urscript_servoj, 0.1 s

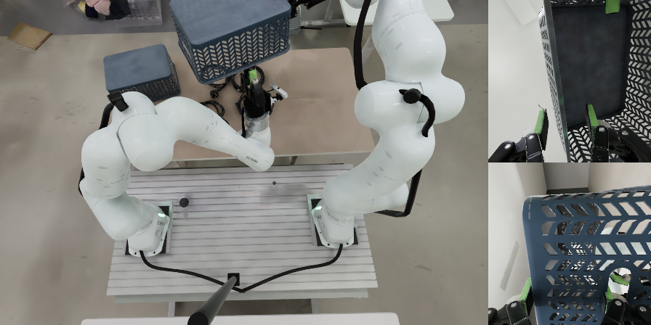R joints 1 10 1 -90 86 69 -6, 497 -113 500, -40 91 0, -4 -2 -100, 73. L joints -52 28 -14 -123 157 33 -20, 348 -52 401, 31 12 94, 86 38 -34, 50. Camera -189 -27 988, 37 0 -93, -4 -100 -2
servoj([0.0105, 0.1677, 0.0156, -1.5791, 1.4953, 1.1990, -0.1002]) # right
rq_move(29) # right
servoj([-0.8993, 0.4819, -0.2484, -2.1528, 2.7343, 0.5682, -0.3448]) # left
rq_move(100) # left

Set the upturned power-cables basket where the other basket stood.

servoj([0.0104, 0.1671, 0.0152, -1.5756, 1.5008, 1.2088, -0.1140]) # right
rq_move(153) # right
servoj([-0.9998, 0.4846, -0.1572, -2.1482, 2.6543, 0.5647, -0.4023]) # left
rq_move(101) # left
